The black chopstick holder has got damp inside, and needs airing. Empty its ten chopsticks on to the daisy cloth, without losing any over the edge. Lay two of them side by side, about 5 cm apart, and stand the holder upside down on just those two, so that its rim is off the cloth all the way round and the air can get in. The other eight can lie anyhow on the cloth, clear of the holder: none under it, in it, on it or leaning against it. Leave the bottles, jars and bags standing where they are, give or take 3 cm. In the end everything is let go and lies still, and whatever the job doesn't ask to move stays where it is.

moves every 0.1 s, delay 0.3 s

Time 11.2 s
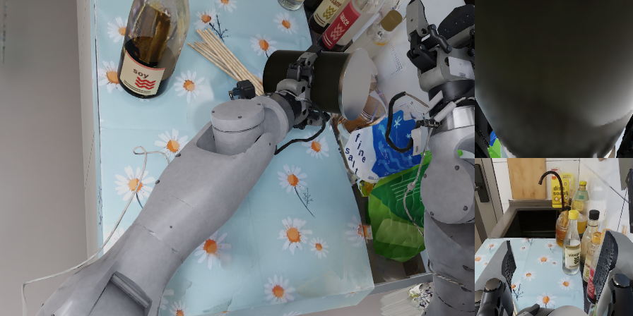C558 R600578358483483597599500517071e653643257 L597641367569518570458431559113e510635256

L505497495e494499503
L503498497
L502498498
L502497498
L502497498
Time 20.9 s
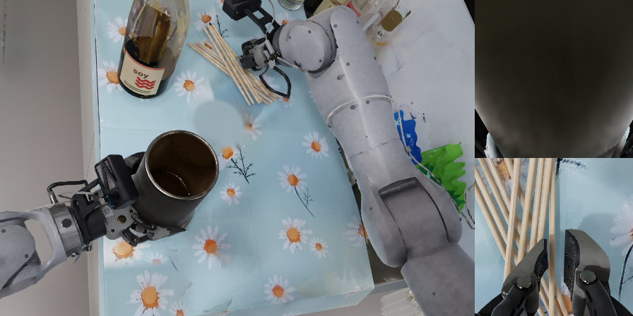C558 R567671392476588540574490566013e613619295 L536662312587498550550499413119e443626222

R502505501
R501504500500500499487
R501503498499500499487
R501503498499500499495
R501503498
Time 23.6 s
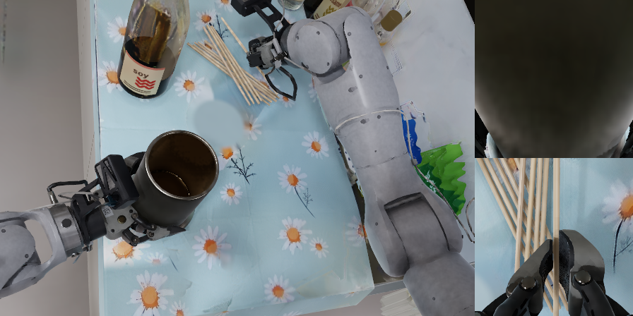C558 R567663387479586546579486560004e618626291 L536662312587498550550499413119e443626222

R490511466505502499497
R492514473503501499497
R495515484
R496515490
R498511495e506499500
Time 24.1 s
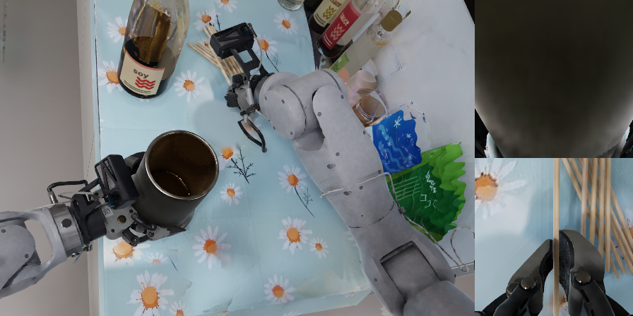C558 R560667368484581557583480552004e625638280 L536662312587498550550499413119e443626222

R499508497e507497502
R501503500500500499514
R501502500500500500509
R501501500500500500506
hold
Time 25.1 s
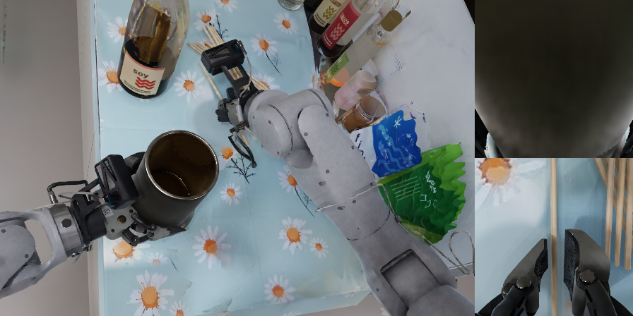C558 R559672364484581557583479552013e626640278 L536662312587498550550499413119e443626222

R498502497e471516478
Re472514479
R503503499
R504503500
R505502501
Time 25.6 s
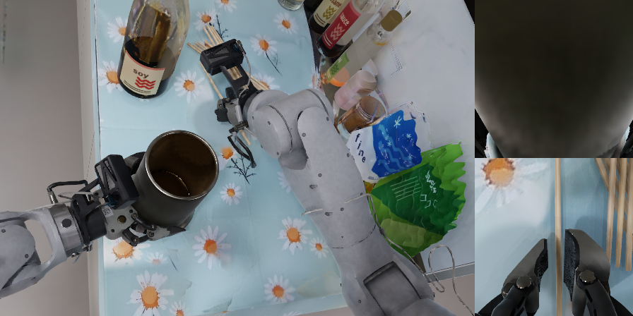C558 R558671364484580557583479552013e619645272 L536662312587498550550499413119e443626222

R504502500
R502503499
hold
hold
hold
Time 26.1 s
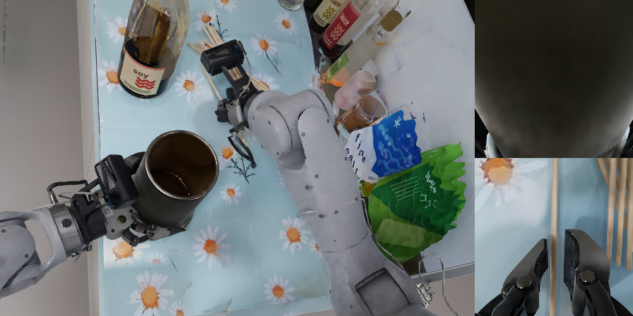C558 R559672364484581557583479552013e615647270 L536662312587498550550499413119e443626222

hold
hold
R501497500
R501494500
R504488503
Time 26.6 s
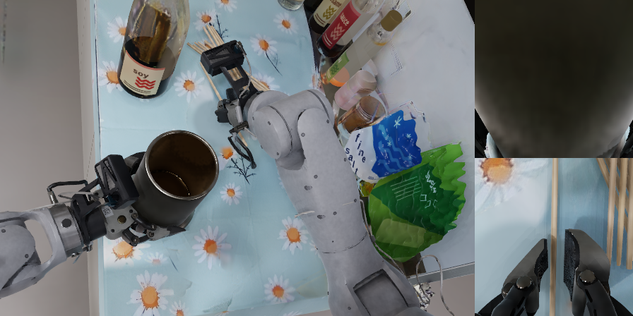C558 R559672364484581557583479552013e614647269 L536662312587498550550499413119e443626222

R508483507501499501500
R520482513501499503500
R530484517501499503500
R536488519501500503500
R535491519501499504500e528494506
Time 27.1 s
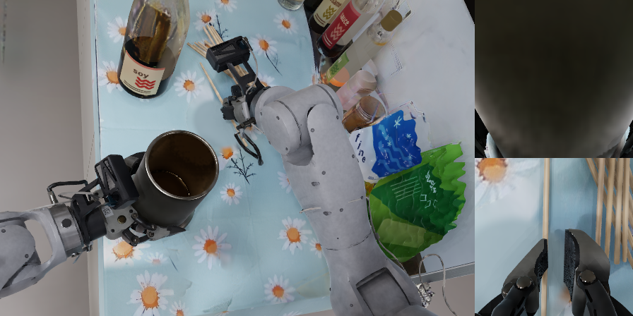C558 R562668365482581556582481554013e617646270 L536662312587498550550499413119e443626222

R527494514e525494506
R521495511
R508497505
R503497503
R500498502
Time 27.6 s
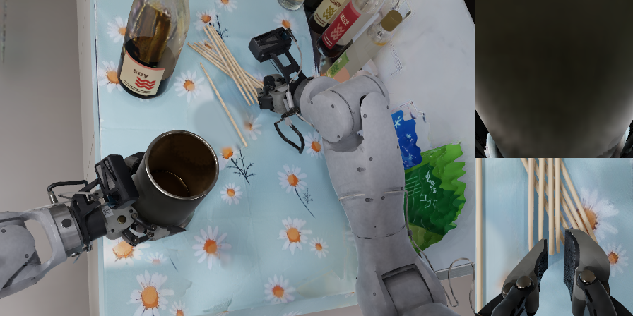C558 R576665371478580556582484555013e625645272 L536662312587498550550499413119e443626222

R500498502
R500498501
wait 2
R498501503500500499500
R496503505499500497500
R493507506497500495500
R491509507496500494500
R493507505497500496500e497490512
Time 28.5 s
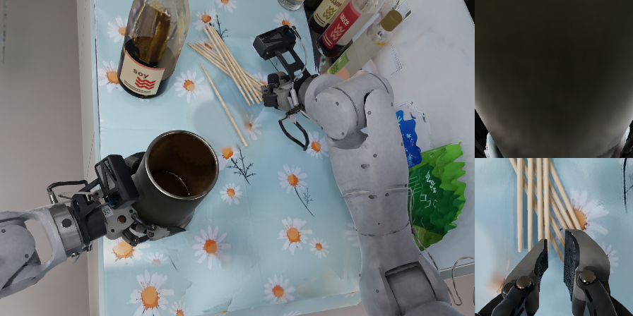C558 R577665373479580556582483554013e626643273 L536662312587498550550499413119e443626222

R496505502e504494507
R501505502
R501507500
R501506500
R502506500
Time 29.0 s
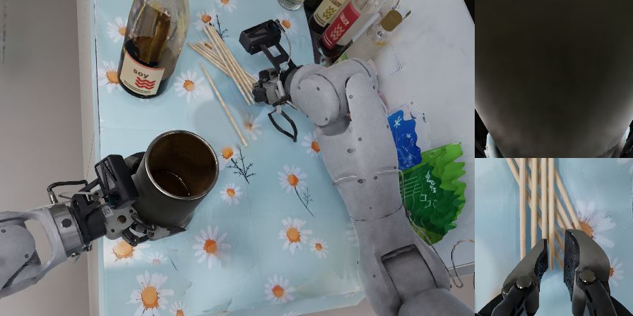C558 R575668375484583553581481555013e624640278 L536662312587498550550499413119e443626222

R502507500
R503507500e509497502
R503507500e510496503
R504504501
R502504500500500499487
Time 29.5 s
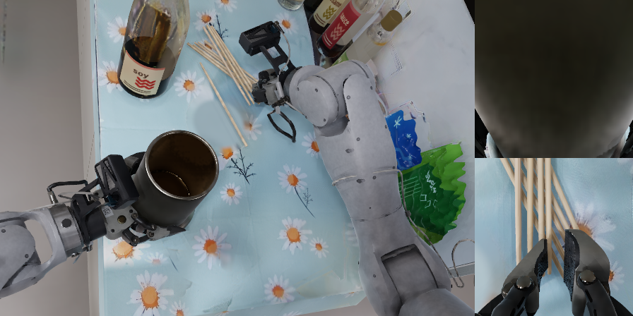C558 R575670376483583553581482555013e625640278 L536662312587498550550499413119e443626222

R500502499500500500487
R500501499500500500495
hold
R500500499e506496504
R501498500e508494505
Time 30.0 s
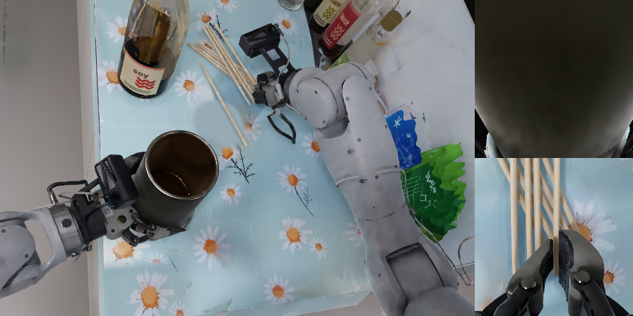C558 R576671376484583553581481555004e627639279 L536662312587498550550499413119e443626222

R503491502
R503485502
R501480502
R500478502
R499482502e506489509
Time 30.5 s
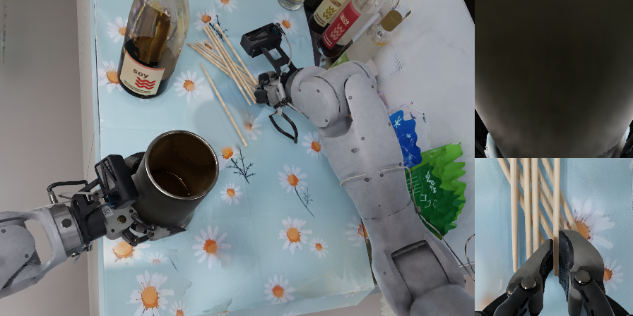C558 R576669376484584552581481555004e629637280 L536662312587498550550499413119e443626222

R499487502e508489508
R502493502
R501497501
hold
hold
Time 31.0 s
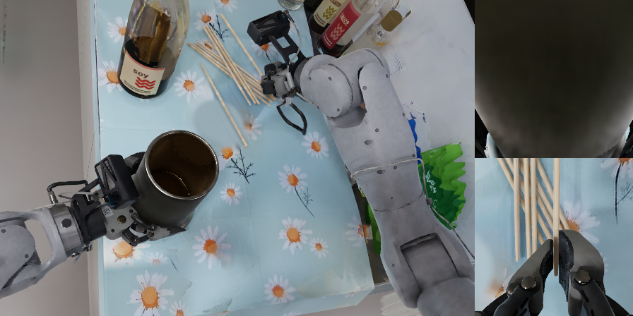C558 R576662376484583553581481555004e631634283 L536662312587498550550499413119e443626222

R496500496
R493501491
R486503480500500502497
R479506472500501503497e506507492
R472508463501501503497e506509490
R471508460501500503497
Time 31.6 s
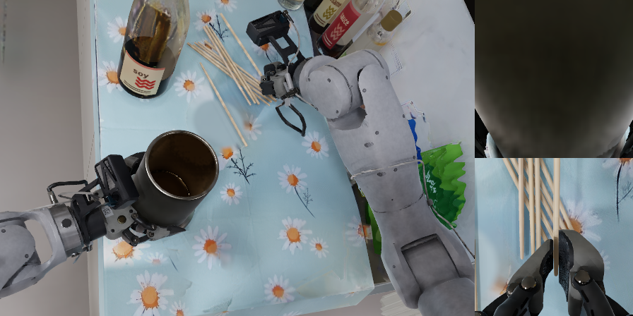C558 R575662374483583553582481555004e631635282 L536662312587498550550499413119e443626222

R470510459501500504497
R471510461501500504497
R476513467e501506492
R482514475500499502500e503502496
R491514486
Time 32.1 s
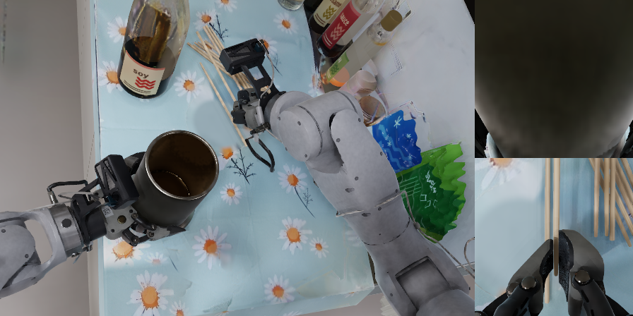C558 R561665357480581556584486552002e632640277 L536662312587498550550499413119e443626222

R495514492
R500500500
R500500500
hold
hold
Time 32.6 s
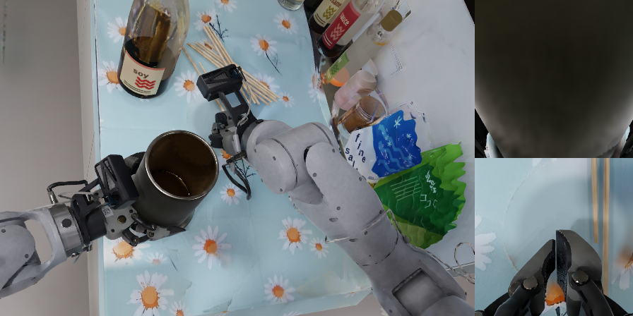C558 R554671348478580555584487552000e632642274 L536662312587498550550499413119e443626222

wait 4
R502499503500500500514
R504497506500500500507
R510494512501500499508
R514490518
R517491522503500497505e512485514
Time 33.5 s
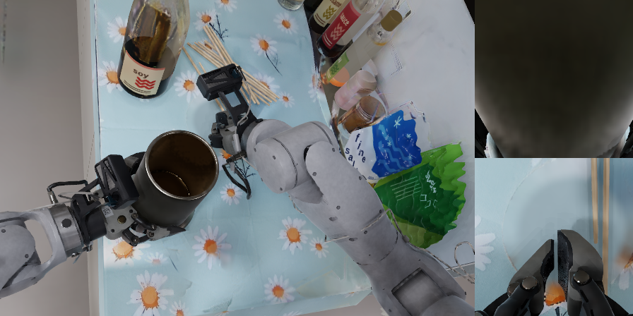C558 R554670349477580555584488553008e633641274 L536662312587498550550499413119e443626222

R517492523504499495500e512483516
R515495518503499495500
R509496512502500497500
R504498505
R502498502
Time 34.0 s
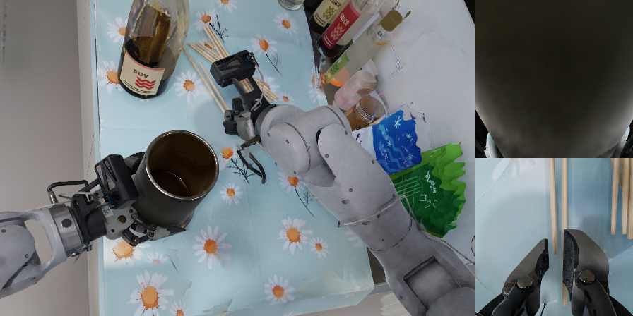C558 R562667358481579558583481553012e636637278 L536662312587498550550499413119e443626222

R501498502e503496503
R501498501
R501498502
hold
hold
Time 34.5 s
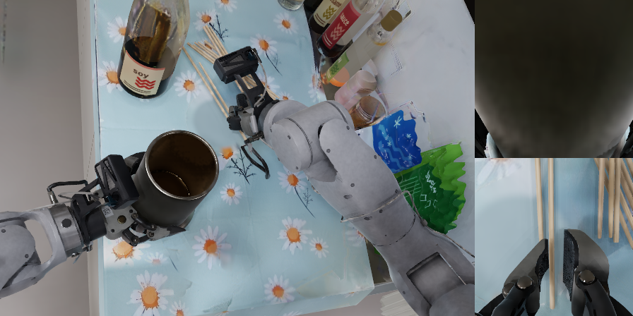C558 R562667359482579559583480553012e637636279 L536662312587498550550499413119e443626222

hold
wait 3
R499505502500500499500
R497509505501499497500
R495510504
R495509503
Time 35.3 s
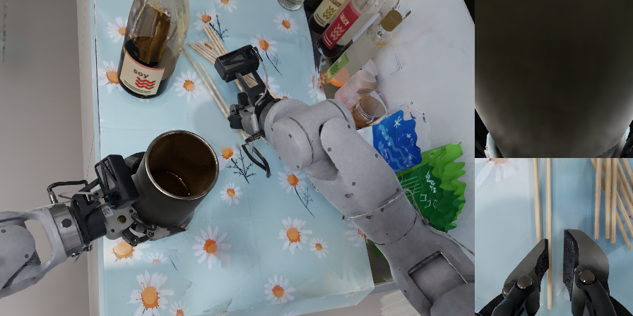C558 R563667359482579559583479552012e637635280 L536662312587498550550499413119e443626222

R497507502e500496504
R499507500e502495504
R501505501
R502505501
R502504500
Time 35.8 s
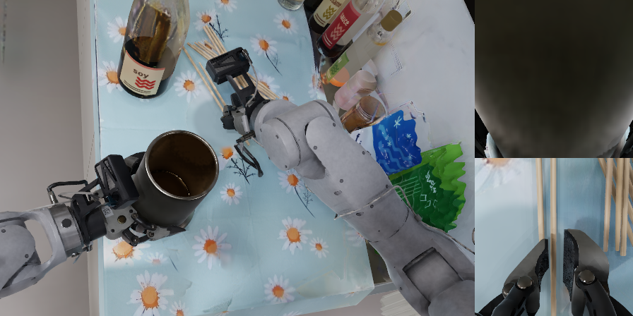C558 R561671361483579559582477553012e636635280 L536662312587498550550499413119e443626222

R502504500
R502504500
R502504499e503495504
R501504499499500499488e503494504
R501504498499500498488
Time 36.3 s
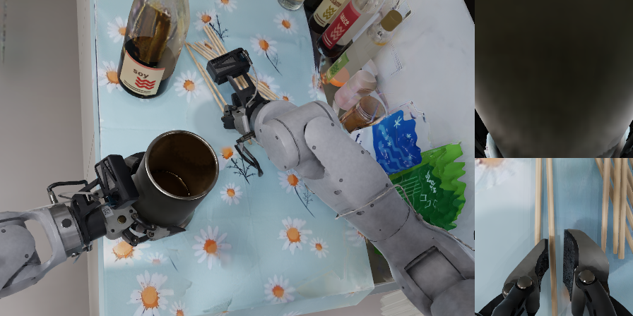C558 R562672362483578560581477553012e637634281 L536662312587498550550499413119e443626222

R500504497499500499495
R500504497
R500500497
R500497497
R500489498
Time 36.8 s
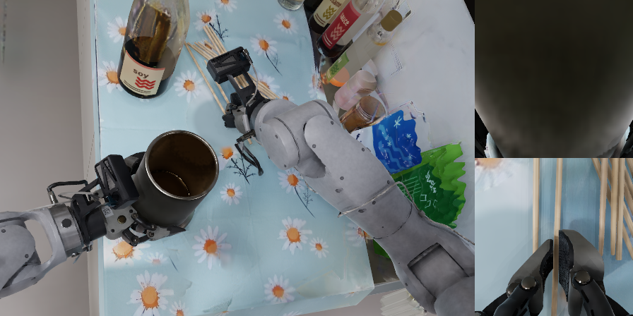C558 R562672363484578560582476553004e637633282 L536662312587498550550499413119e443626222

R500482500e505487509
R499481502e505486510
R501485503
R500493501
R499496500
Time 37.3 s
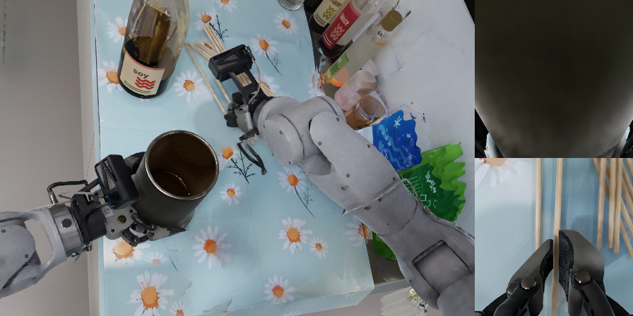C558 R562668361484579559581477553004e638631283 L536662312587498550550499413119e443626222

R499498500
R499498500
R499498500
R499498500
hold
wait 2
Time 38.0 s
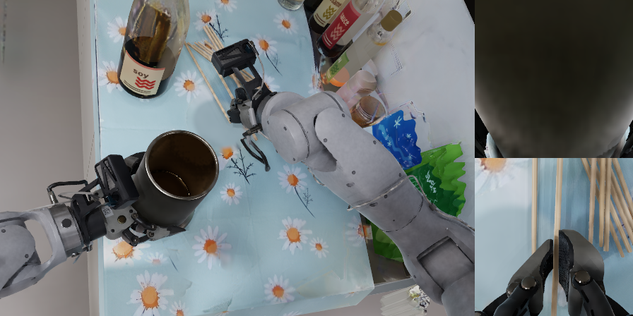C558 R562666362484579559581476553004e639629285 L536662312587498550550499413119e443626222

R497500499499500501497
R494501499499500502497
R486502497498500504497
R480504495497499506497
R474506493496499507497
R473507492496499507497e488503501
R475509492496499506497e490502501
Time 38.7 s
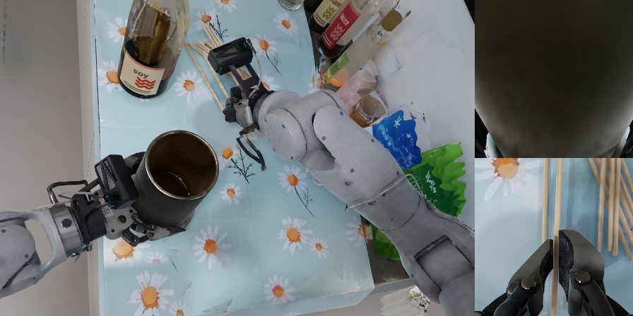C558 R558666361481579558582481554004e637629285 L536662312587498550550499413119e443626222

R481510494497499504497
R488510495499500503497
R493511495
R497510496
R498507497
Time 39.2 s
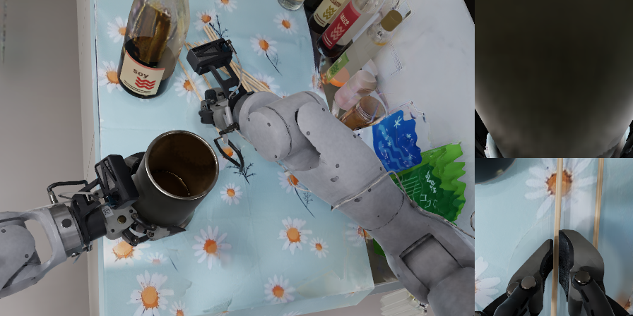C558 R546669358471579554583492556004e632631285 L536662312587498550550499413119e443626222

R499504499499500500514
R499503499499500500509
R500503500500500500506
R501503500
R501503499
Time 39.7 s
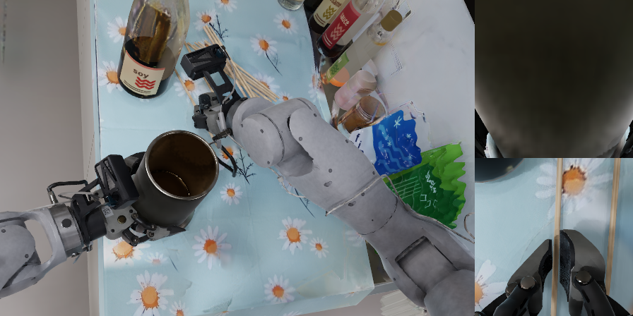C558 R545671357470579553583493556012e631632284 L536662312587498550550499413119e443626222

R501503499
R501503499
R501503499
R501503499
R501503499
R501499499 L500500500500500500460
R501496499 L500500500500500500460
R503487502 L500500500500500500460
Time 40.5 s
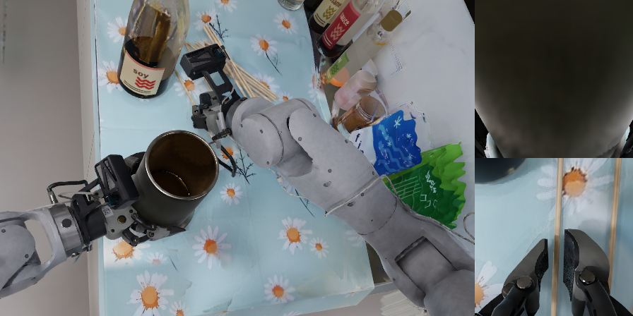C558 R545671357470579554583493556012e631632284 L536662312587498550550499413119e443626222

R505478507500502500500 L501500500500500500460
R511473520501505502500 L500500500500500500460
R516474529501506502500
R526479541501509502500 L500496500
R530482549502511503500 L500492500
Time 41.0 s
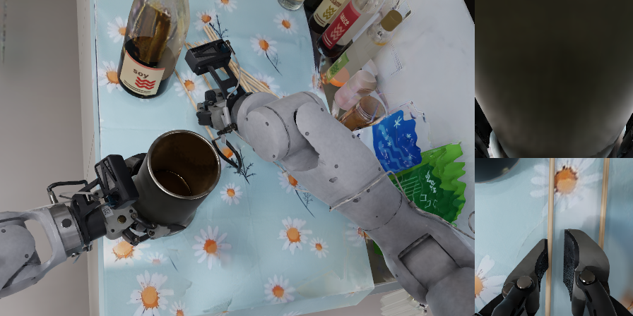C558 R547667358472580553584493555012e632631286 L536662312587498550550499413114e442626222

R533484552502512503500 L500484500497500497490
R533485551501512503500 L500475502493499494490
R532484551501512503500 L500470503485499489490
R531483551501511503500 L501469503478500485490
R527484546501510503500 L502471505473499481490
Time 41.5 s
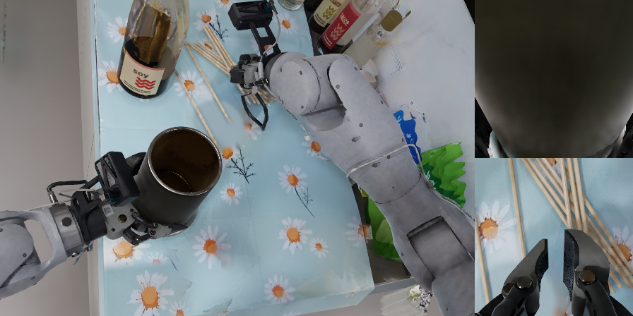C558 R562660379478578558592496539012e632625289 L536660312586499550550494414114e441625221

R525486541501509503500 L502473505470498478490
R515489527501506502500 L503477504469499477490e500501496
R509491518501504502500 L504480504469499477490e501503496
R502493509 L505481505468497477490
R500495504 L506482504468497477490
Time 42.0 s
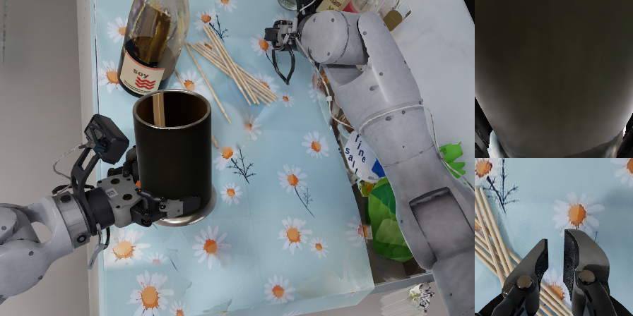C558 R578655400486577562597499523012e628618294 L536648314585500553542440432114e439621220

R498496501 L506482505470497476490
R498496501 L506483508471497475490
R498496501 L507485508471497474490e509513497
R498496501 L508485508470496474490e511515496
R498497501 L508485510471494473490
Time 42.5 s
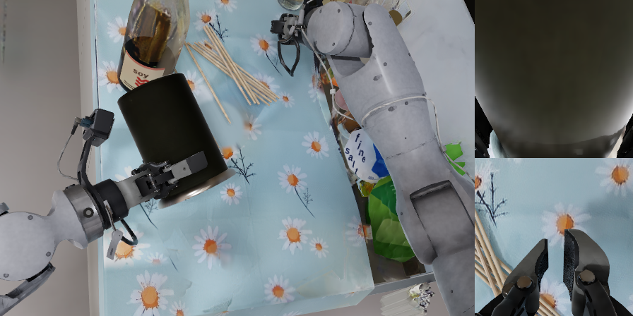C558 R580654403487577563598500520012e626616296 L538641318581500559507401491113e440623219

R498498501 L508485512473494473490
L508489514474492472490
L508489518474490472490
L510491520475489471490
L509489522477487470490e539532499
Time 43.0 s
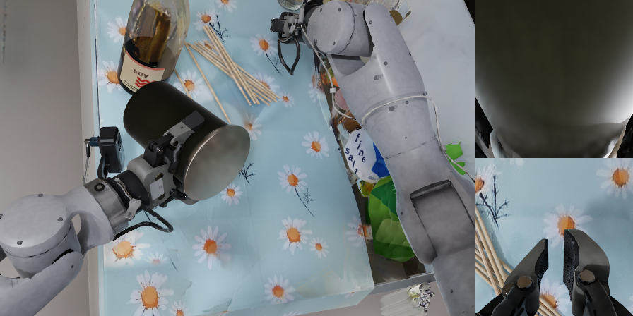C558 R579653403486577563598500520012e626616296 L541637323575500566465415539113e445630219

L510492528480484470490e550535502
L510492534482482470490
L510497541486480474490
L510498546489479477490
L511501547494483484490
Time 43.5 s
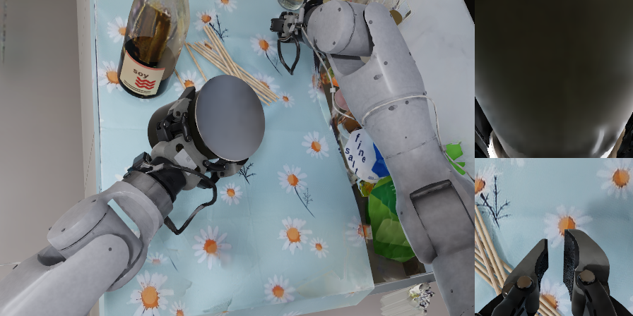C558 R579653403486576563598500521012e626616296 L546636337553501585418473551113e466644221

L510501547497486490490
L505502543499489496490
L505500538501493499490
L501499527502496500490e521495518
L501498517501497500490e516496510
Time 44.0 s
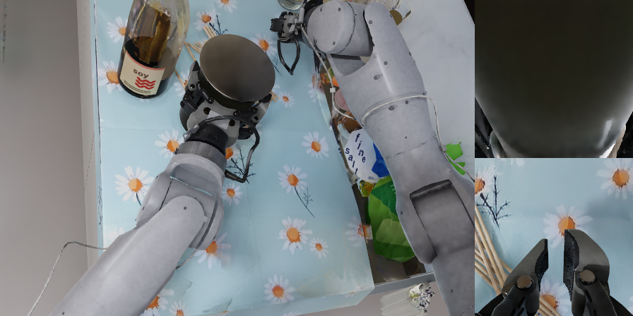C558 R579653403486576563598500521012e626616296 L551639360525503597403501525113e491650231

L500497508
L500495503
L499495501
L499495501
L499495501
